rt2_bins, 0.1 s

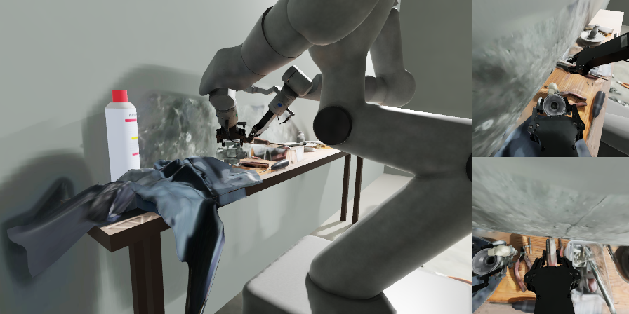R 322 -5 90, 67 2 -74, 15 -98 10, 26. L 299 133 89, 47 -66 -58, -81 -58 0, 52. Camera -275 787 200, 64 -75 -18, -76 -65 0

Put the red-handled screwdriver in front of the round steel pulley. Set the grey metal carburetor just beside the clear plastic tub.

0 128 128 128 128 128 128 255 128 128 128 128 128 128 215
